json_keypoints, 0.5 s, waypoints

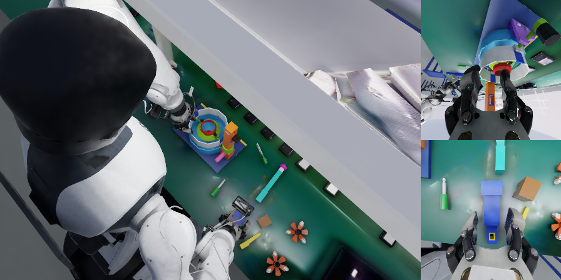R 190 -325 50, 59 7 -80, 12 -99 1, 64. L 296 39 151, 12 -27 -96, 92 39 0, 41. Camera 54 -318 1131, 24 25 -94, 71 -70 0
{"right": {"points": [118.7, -332.7, 146.2, 184.6, -283.4, 49.5, 194.4, -366.3, 49.9]}, "left": {"points": [281.8, 70.8, 266.0, 324.0, 50.6, 151.3, 267.6, 27.0, 151.0]}}

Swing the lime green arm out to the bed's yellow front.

{"right": {"points": [118.7, -333.0, 146.2, 184.6, -283.4, 49.5, 194.5, -366.8, 49.9]}, "left": {"points": [285.2, 106.8, 264.7, 336.0, 110.7, 151.8, 302.3, 59.0, 151.7]}}
